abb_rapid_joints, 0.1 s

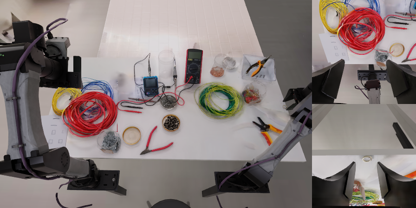R joints -42 143 128 -74 2 48, 358 -604 24, -1 -3 -100, -100 0 1, 45. L joints 10 84 111 -87 5 11, 272 351 312, 49 1 -87, -2 -100 -2, 87. Camera -99 26 843, 49 3 -87, 2 -100 -2
T_ROB_R: MoveAbsJ [-42.1,143.2,128.2,-74.3,1.5,47.8], vmax, fine, tool0;
T_ROB_R: g_MoveTo 44.5;
T_ROB_L: MoveAbsJ [10.2,84.2,110.9,-87.3,4.5,10.6], vmax, fine, tool0;
T_ROB_L: g_MoveTo 87.0;

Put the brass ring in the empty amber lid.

T_ROB_R: MoveAbsJ [-42.2,143.6,127.1,-72.8,1.5,47.7], vmax, fine, tool0;
T_ROB_R: g_MoveTo 44.3;
